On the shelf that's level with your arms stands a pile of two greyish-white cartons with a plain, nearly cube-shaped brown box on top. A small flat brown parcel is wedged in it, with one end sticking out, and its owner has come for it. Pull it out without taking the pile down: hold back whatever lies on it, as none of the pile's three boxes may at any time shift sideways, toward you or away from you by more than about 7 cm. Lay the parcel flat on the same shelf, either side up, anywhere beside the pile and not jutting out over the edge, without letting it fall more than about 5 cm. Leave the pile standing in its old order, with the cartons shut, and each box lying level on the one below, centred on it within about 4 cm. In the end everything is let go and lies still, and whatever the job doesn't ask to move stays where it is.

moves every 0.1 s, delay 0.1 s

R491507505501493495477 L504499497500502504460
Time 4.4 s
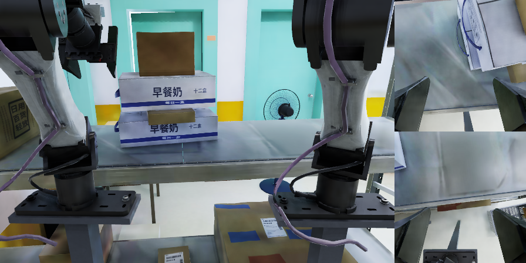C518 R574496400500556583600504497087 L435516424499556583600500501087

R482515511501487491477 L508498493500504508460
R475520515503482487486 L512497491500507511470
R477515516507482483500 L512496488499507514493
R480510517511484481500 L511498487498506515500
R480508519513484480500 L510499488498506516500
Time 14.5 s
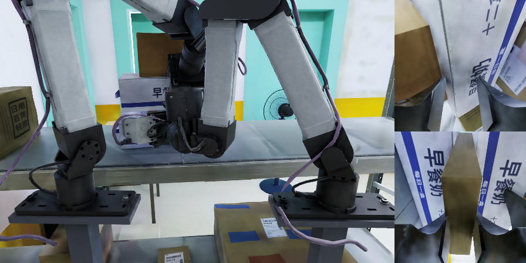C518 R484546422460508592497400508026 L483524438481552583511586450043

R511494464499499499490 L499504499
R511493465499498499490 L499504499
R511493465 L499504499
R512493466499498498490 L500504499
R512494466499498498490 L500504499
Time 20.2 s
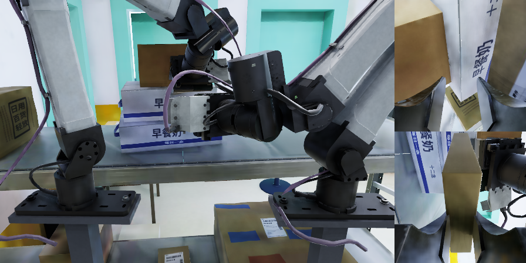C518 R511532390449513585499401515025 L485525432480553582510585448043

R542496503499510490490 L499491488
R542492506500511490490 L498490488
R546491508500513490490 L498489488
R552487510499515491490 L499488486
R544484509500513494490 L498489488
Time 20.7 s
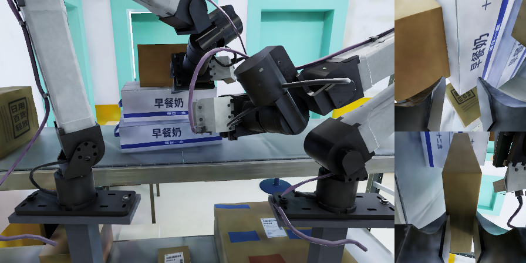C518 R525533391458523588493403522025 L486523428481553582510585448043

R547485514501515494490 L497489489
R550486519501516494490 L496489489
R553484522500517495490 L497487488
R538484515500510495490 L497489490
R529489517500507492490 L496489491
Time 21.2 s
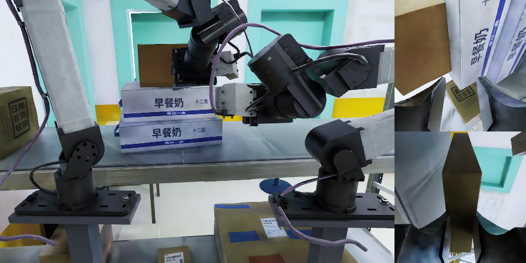C518 R542531397478526594501404527025 L487520425481553583510585448043

R525493522498505491490 L496490491
R529494529498507494490 L497488491
R514495522499501495490 L497490492
R498498526500493496490 L496490493
R492500533501491499490 L495491493
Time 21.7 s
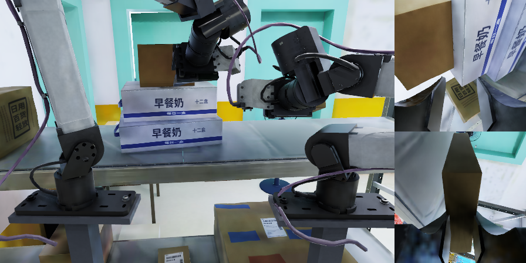C518 R558532405500533594501406533025 L488518423481553583511585448043

R500502541501496500490 L496490493
R495496533503494501490 L496492493
R487492536507490503490 L496492494
R487490540511489504490 L495493494
R493495546511492503490 L496492495
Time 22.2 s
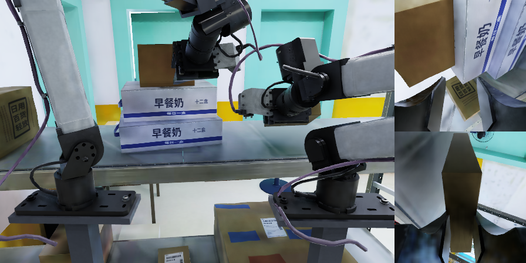C518 R562540416502542591501409542025 L487516422481553583511585448043

R493491537511493502490 L496492495
R489485539515490503490 L496493495
R488487540516488504490 L496493495
R492494543515488503490 L496494496
R490490536515489502490 L496493496
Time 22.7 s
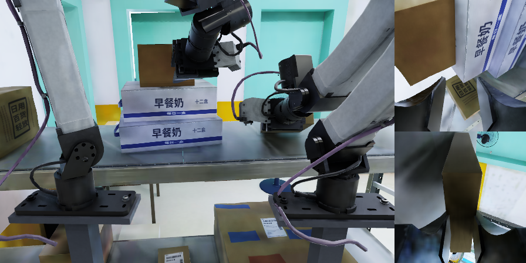C518 R564549428498543590503410543025 L487515422481553583511585448043

R488494527513487501490 L496494496
R487497521511486500490 L496494496
R489499519510487500490 L496494496
R488499515508487499490 L497495496
R488499512506488499490 L497495497
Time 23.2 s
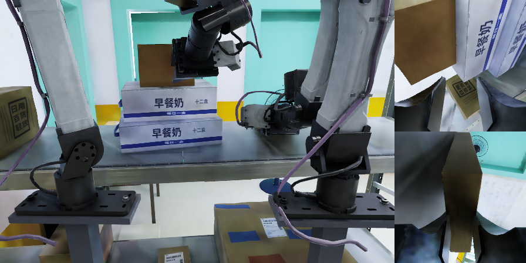C518 R564553437490535593503407536025 L487515422480553582511585448043

R488499510505489499490 L498497498
R488501509504490499490 L498499499
R488502509504490499490
R489503510503490499490
R489504510503490499490
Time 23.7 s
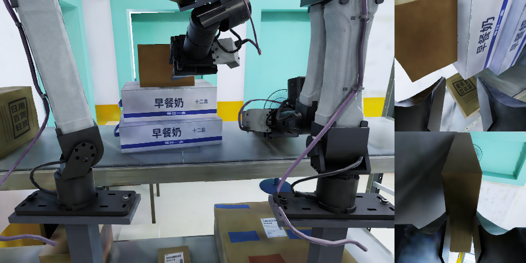C518 R563555440485531594501405532025 L486514421480553582511585448043

R489503508502491499490
R489501507501493499490
R489500506500493499490
R490500505500494499490
R490500505500494499490
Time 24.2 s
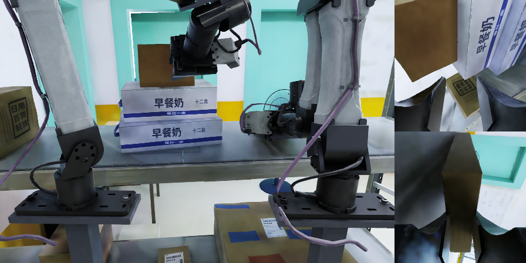C518 R563556441482530594500405530025 L486514421480553582511585448043

R491500505500495499490
R492500505500496499490
R495501504
R498501502
hold
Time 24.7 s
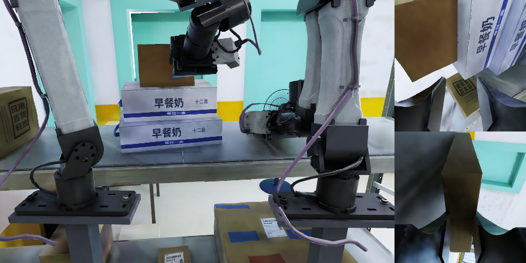C518 R561556442478530593499405530025 L486514421480553582511585448043

hold
hold
R500501498494500500540
R500501497489500499540
R501501494485502501540
R502499492484503503524
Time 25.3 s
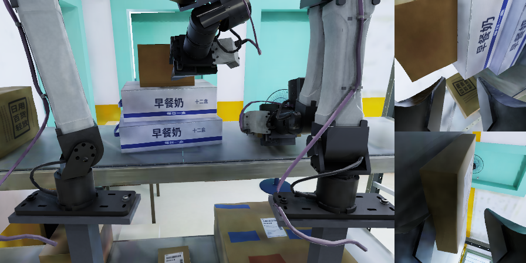C518 R561556442477535591498406535065 L486514421480553582511585448043

R506506478481505505520
R510512465478507507510
R513508455479509511500
R514506450480511514500
R513510457483510513500
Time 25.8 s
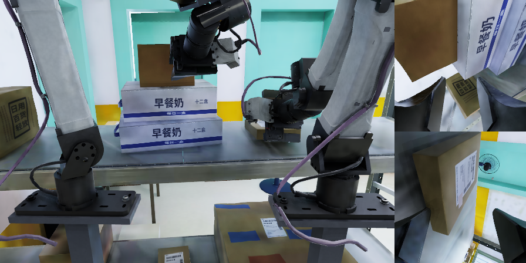C518 R562551435478547586503413548086 L486514421480553582511585448043

R509500460482511514500
R508488462481512516500
R507469470484512515500
R506462477487511514500
R503485480487508511500
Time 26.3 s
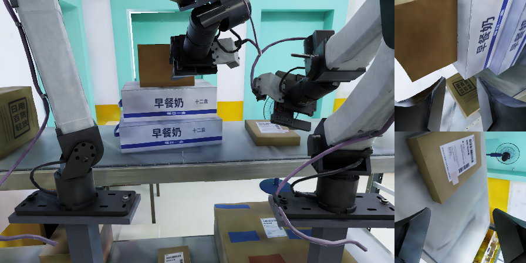C518 R565541425480553582519420557086 L486514421480553582511585448043

R503504481488507508500
R503511484492505506500
R504505490496505504500
R504499494499505503500
R504497496500504503500
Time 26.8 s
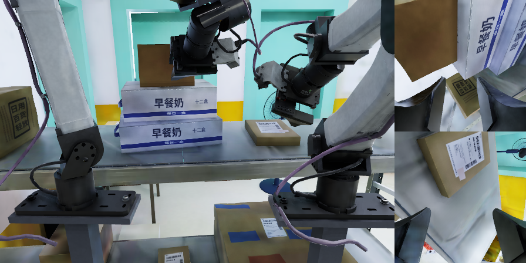C518 R565540421479561576526428565086 L486514421480553582511585448043

R504497497501504502500
R503497499501503501500
R501498500
hold
hold
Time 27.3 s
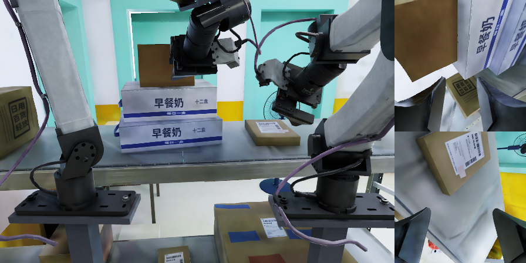C518 R566539420479560577530429564086 L486514421480553582511585448043

hold
hold
hold
hold
hold
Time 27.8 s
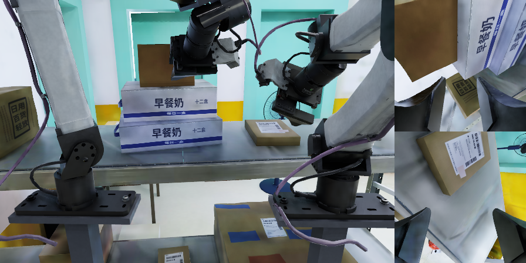C518 R566539420479560577530429564086 L486514421480553582511585448043

hold
hold
hold
hold
hold
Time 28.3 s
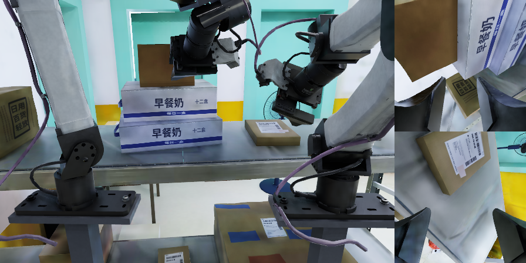C518 R566539420480560577530429563086 L486514421480553582511585448043

hold
